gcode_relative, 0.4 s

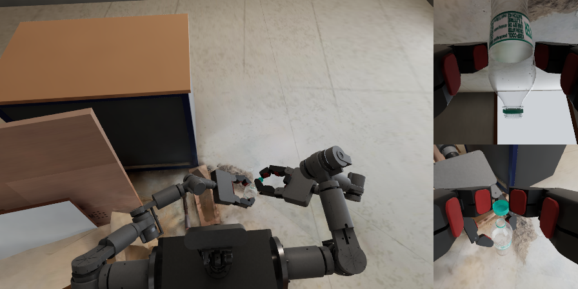R 457 -250 388, 50 71 -49, 82 -58 0, 3. L 448 -226 181, 6 -74 -67, 100 2 6, 54. Camera -98 4 1619, 53 -3 -85, -7 -100 -1

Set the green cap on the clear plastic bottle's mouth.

T1 G91 G1 X2.6 Y6.6 Z-14.5 A0.0 B0.0 C-0.1 S0.0
T2 G91 G1 X0.0 Y0.0 Z0.0 A0.0 B0.0 C0.0 S43.7
